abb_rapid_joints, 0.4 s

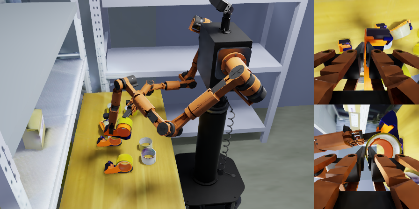R joints 112 -93 -102 -74 76 49 11, 516 62 243, 50 86 -13, 0 -15 -99, 6. L joints -136 -91 144 -80 -33 94 -47, 595 120 195, 19 -16 -97, -18 -98 12, 4. Camera 478 1312 1173, -9 -82 -56, -99 11 0
T_ROB_R: MoveAbsJ [112.3,-93.4,-102.1,-74.0,76.0,49.2,11.0], vmax, fine, tool0;
T_ROB_R: g_MoveTo 6.5;
T_ROB_L: MoveAbsJ [-135.9,-90.9,143.6,-80.3,-32.7,94.3,-46.7], vmax, fine, tool0;
T_ROB_L: g_MoveTo 3.6;

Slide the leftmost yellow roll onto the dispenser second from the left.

T_ROB_R: MoveAbsJ [112.4,-93.7,-102.2,-73.4,76.4,49.0,10.5], vmax, fine, tool0;
T_ROB_R: g_MoveTo 0.0;
T_ROB_L: MoveAbsJ [-135.9,-91.0,143.5,-80.3,-32.7,94.2,-46.9], vmax, fine, tool0;
T_ROB_L: g_MoveTo 0.0;
